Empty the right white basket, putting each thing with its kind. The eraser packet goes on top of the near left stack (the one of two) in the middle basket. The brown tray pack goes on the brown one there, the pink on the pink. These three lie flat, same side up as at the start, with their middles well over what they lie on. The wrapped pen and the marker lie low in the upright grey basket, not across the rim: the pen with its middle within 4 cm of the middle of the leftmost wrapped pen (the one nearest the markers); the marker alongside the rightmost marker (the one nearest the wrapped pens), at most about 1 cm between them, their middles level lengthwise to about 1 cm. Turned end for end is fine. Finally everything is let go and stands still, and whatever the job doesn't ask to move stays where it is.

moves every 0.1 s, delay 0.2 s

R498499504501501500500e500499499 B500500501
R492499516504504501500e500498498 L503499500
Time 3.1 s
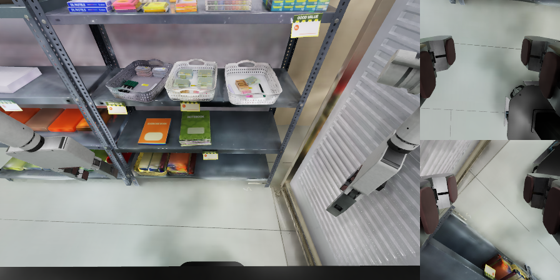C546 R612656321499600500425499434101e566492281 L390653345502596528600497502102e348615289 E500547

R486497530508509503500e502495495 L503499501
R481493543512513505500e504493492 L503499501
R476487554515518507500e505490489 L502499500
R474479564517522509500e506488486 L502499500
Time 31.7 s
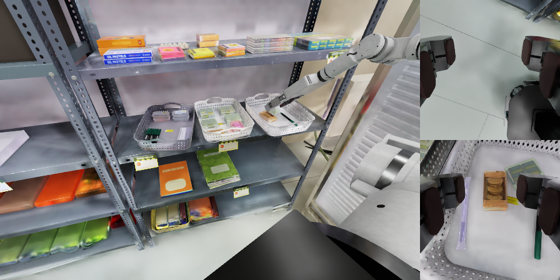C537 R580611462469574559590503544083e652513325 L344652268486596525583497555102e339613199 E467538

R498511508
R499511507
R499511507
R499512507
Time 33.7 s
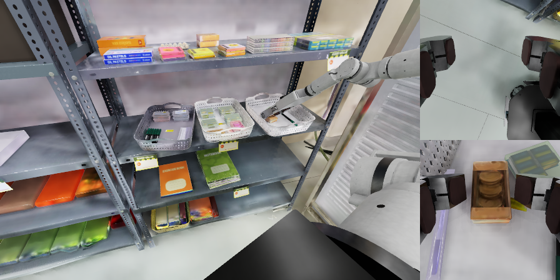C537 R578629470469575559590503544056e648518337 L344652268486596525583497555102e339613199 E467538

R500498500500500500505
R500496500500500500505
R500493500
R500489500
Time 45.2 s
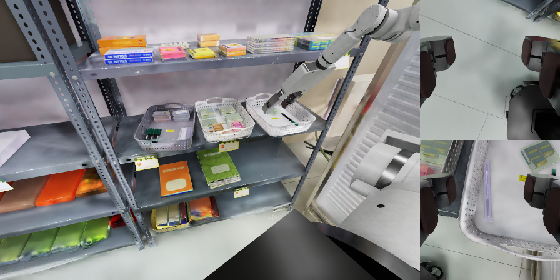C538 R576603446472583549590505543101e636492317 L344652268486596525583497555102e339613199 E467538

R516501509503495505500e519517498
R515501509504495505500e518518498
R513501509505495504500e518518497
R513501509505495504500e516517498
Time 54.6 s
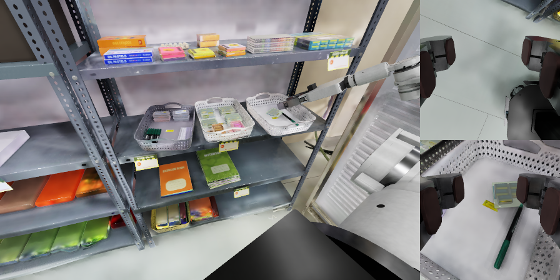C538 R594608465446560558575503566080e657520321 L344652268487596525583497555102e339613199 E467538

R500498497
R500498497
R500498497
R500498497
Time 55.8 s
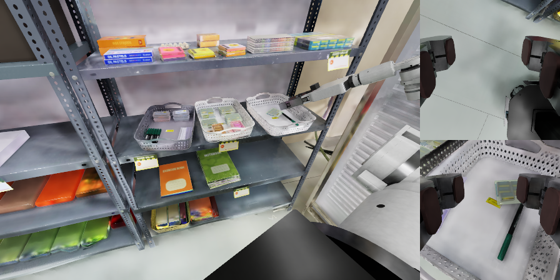C538 R595606461446560558575503566080e657518318 L344652268487596525583497555102e339613199 E467538

R500498498
R499498498
R500499498
R500499498
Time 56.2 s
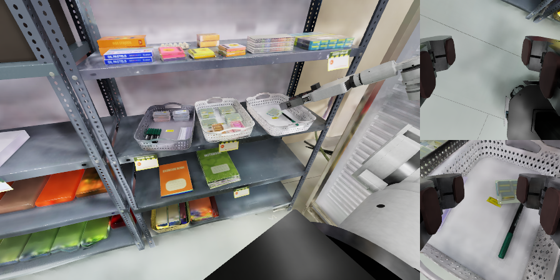C538 R595606460446560558575504566080e657518317 L344652268487596525583497555102e339613199 E467538

hold
hold
hold
hold
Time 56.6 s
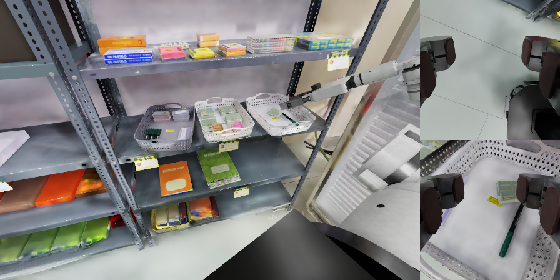C538 R595606460446560558575504566080e657518317 L344652268487596525583497555102e339613199 E467538

R498502505500500500508
R498505510500500499508
R498506510
R497506510499500500508
R497507511499500500509
R498507510
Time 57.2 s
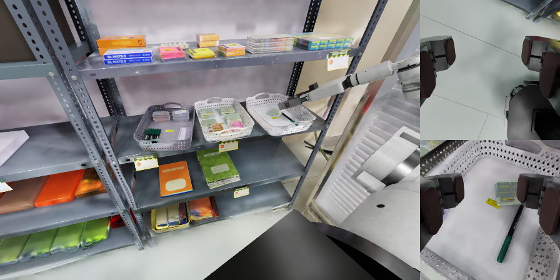C538 R594607463446561558575503566087e657519320 L344652268487596525583497555102e339613199 E467538

R498507509499500499508
R498507511499500499510
R498507510
R498508509499500499508
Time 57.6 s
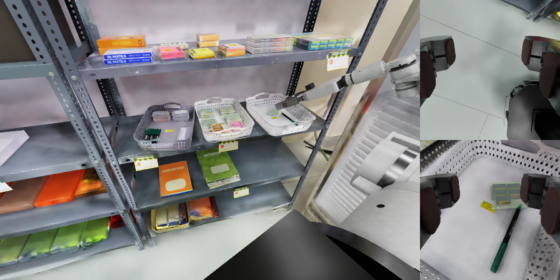C537 R593609469447562558575503566093e655520326 L344652268486596525583497555102e339613199 E467538

R497508510499500499510
R498507509
R498508509499500499506
R497508511499501499506
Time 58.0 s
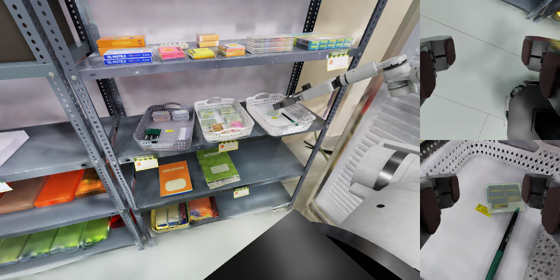C537 R592612473447563557575503566100e652520331 L344652268486596525583497555102e339613199 E467538

R498508509
R498508509
R498508510
R498508509499500499500
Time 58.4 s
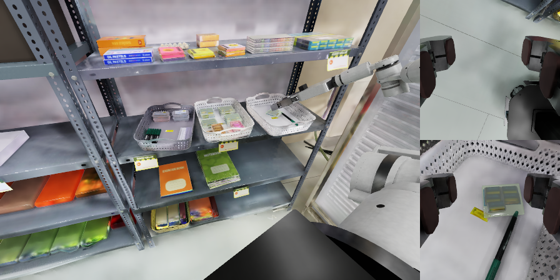C537 R591615477448564557576503565101e649520336 L344652268486596525583497555102e339613199 E467538

R499507508e490500513
R499507507
R499507507
R499507506
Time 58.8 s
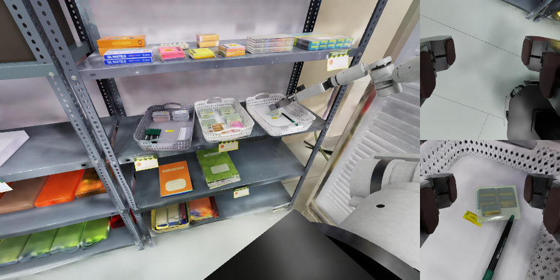C537 R591618481449564557576503565101e645520341 L344652268486596525583497555102e339613199 E467538

R499507505
R499506504
R499505504
R499505504
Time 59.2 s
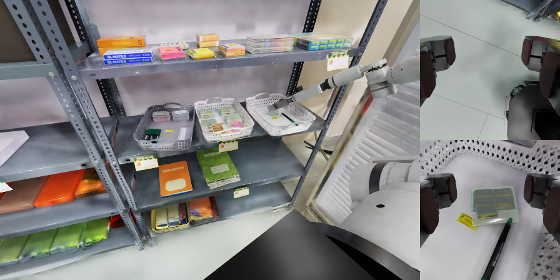C537 R591620484449564557576503565101e643521344 L344652268486596525583497555102e339613199 E467538

R499504503
R500504502
R500503502
R500503502
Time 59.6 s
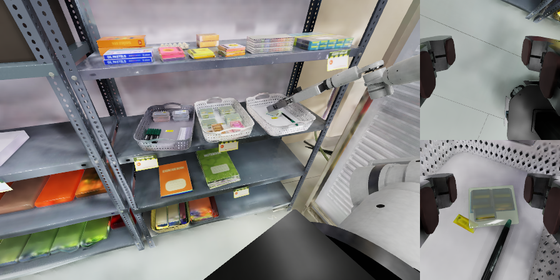C537 R590622485449565557576503565101e642521346 L344652268486596525583497555102e339613199 E467538

R500504501
R500504500
R499503500
R499502500
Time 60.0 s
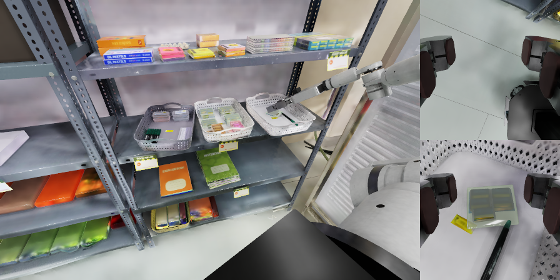C537 R590623486449565557576503565101e641522347 L344652268486596525583497555102e339613199 E467538

R500502500
R500502501
R500503500
R500503500
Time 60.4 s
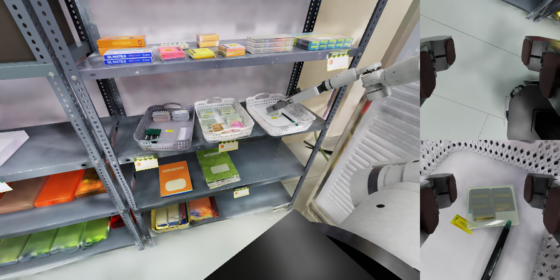C537 R590623486449565556576503565101e641522347 L344652268486596525583497555102e339613199 E467538

R500503501
R500503500
R500502500
R500502501
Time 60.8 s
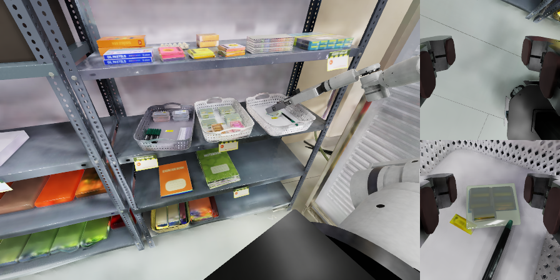C537 R590625486449565556576503565101e641523348 L344652268486596525583497555102e339613199 E467538

R500503500
hold
hold
hold
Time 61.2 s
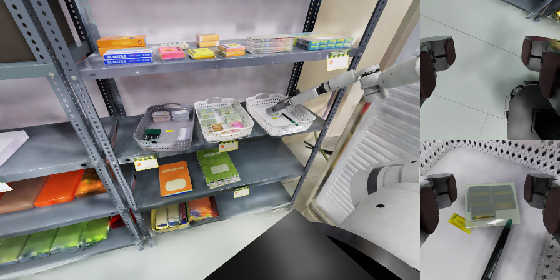C537 R590625486449565557576503565101e641523348 L344652268486596525583497555102e339613199 E467538

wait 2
R500503502
R500507503
R500509500
R500508499
R500505500500500500487
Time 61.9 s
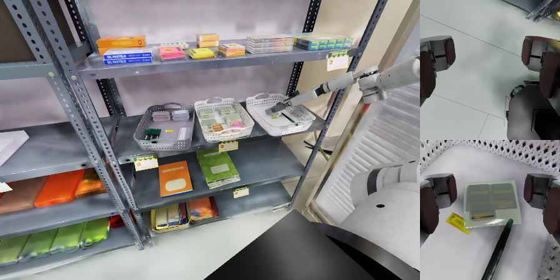C537 R590628487449564557576503565101e640524349 L344652268486596525583497555102e339613199 E467538

R500502500500500500487
R500501500500500500490
R500501500500500500492
R500501500499500500509
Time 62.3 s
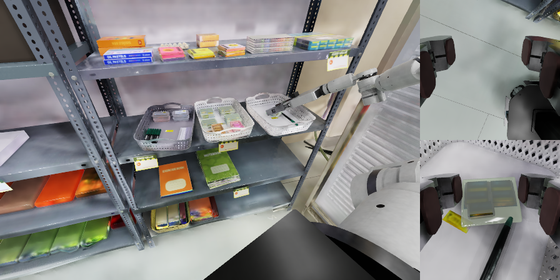C537 R590629487449564557576503565080e640524350 L344652268486596525583497555102e339613199 E467538

hold
R501499500500500500506
R500498500
R497498501500500500506
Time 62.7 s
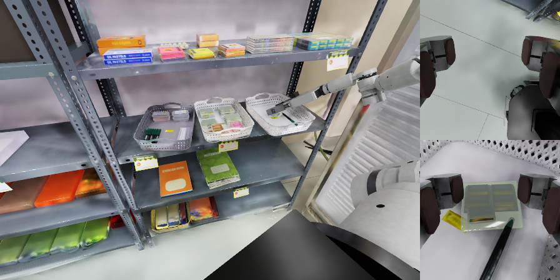C537 R590629487449564557576503565077e640524350 L344652268486596525583497555102e339613199 E467538

R494498502
R493497502500500500505
R494497501500500500506
R496494501500500501505
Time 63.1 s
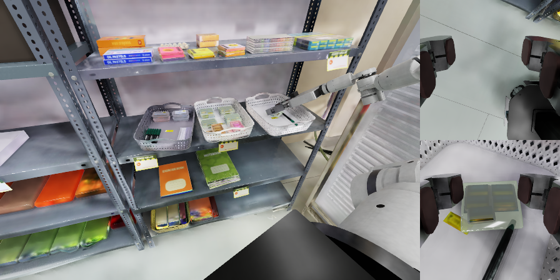C537 R589628487449564557576503565077e640524350 L344652268486596525583497555102e339613199 E467538

R499491501500500501505
R501489499499500500505
R502487498499500500505
R502487499500500500506
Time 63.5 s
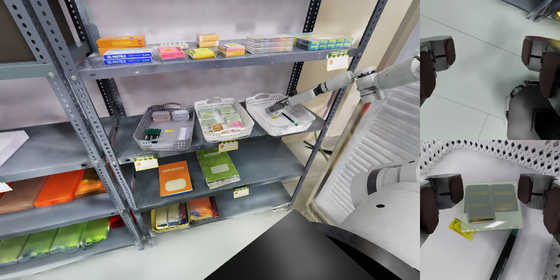C537 R587625487448564556576504565077e640523349 L344652268486596525583497555102e339613199 E467538

R504489497500500500505
R506490494
R506491494500500500505
R507492493500500500506
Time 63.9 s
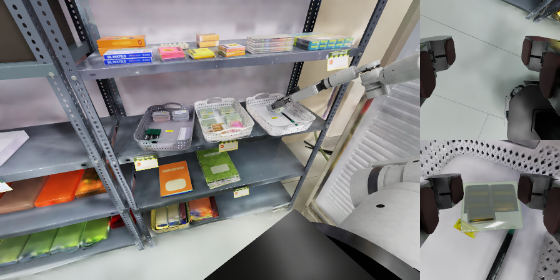C537 R589620486448564556575503566077e641521347 L344652268486596525583497555102e339613199 E467538

R508492492500500500506
R507492493500500500505
R507493493500500501505
R508493492500500501505
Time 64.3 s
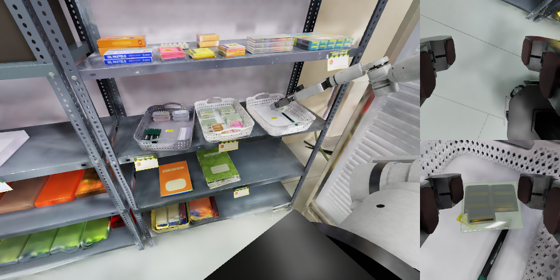C537 R592617483449565556575503566077e644521343 L344652268486596525583497555102e339613199 E467538

R508494493
R508493493
R508493491500500500505
R507494492500500500505
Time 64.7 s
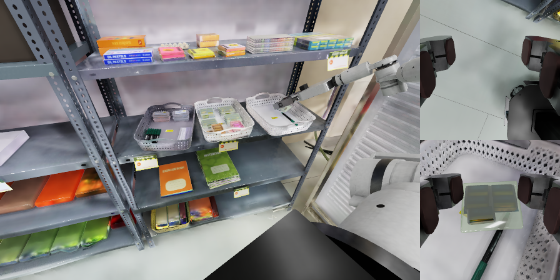C537 R595615479448564556575503566077e648521338 L344652268486596525583497555102e339613199 E467538

R508494492500501500505
R509493492500501500505
R508492493500500500505
R508494493500500500505
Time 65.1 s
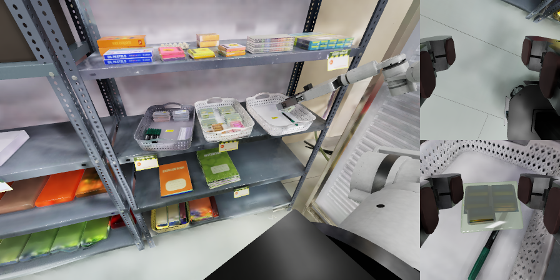C537 R598614475448564556575503566077e651521334 L344652268486596525583497555102e339613199 E467538

R507495493500500500505
R507495494500500501505
R506496495500500500505
R506496496500500500505
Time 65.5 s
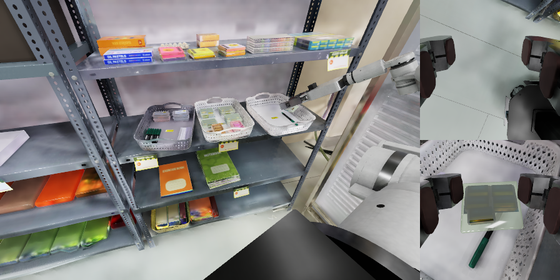C538 R601611472448564556575503566077e653522330 L344652268487596525583497555102e339613199 E467538

R505497495
R505497495
R505497496
R505497497
